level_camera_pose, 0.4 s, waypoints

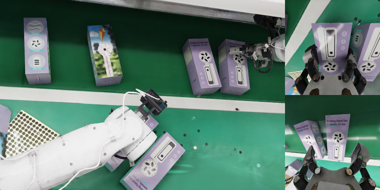R 541 749 467, -14 93 35, 98 17 -4, 119. L 159 801 189, 22 94 24, 73 0 -68, 85. Camera 849, 22 91 35, 97 -23 0
R635687367486593535598517496119 L540700297522594524573500432085

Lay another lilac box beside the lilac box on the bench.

R635694369485593535598517496120 L540700297522595524573500432106
